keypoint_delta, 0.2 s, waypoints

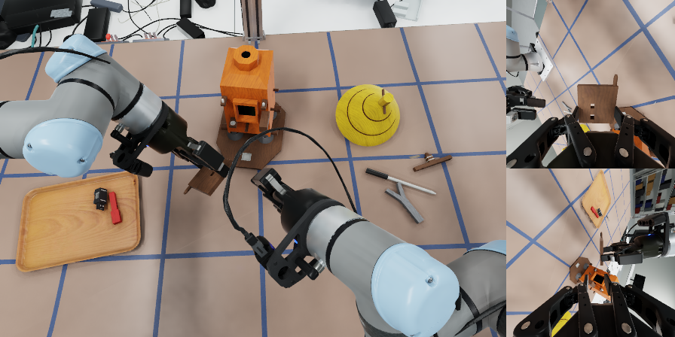R -9 528 210, -48 64 61, -51 -76 40, 36. L -109 588 275, 52 84 -16, -70 53 48, 72. Camera 798, -5 91 42, 100 5 0

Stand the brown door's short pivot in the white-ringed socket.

R500500500498497502502504498 L520496504528478472474518518
